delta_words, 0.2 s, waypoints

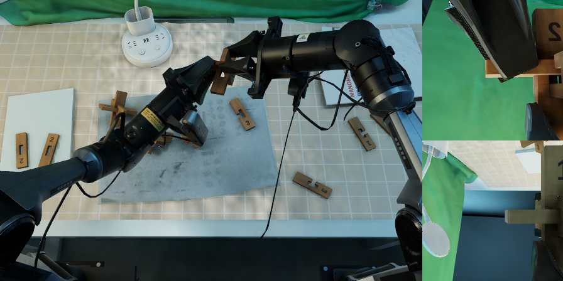R 31 550 381, -80 53 28, -28 10 -96, 25. L -6 586 388, 70 -15 69, 19 98 3, 24. Camera 855, 0 92 38, 100 0 0

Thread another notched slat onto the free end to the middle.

R left 9 down 8 away 3 tipnear 1 close 25 L right 1 up 3 near 1 tipright 1 close 24
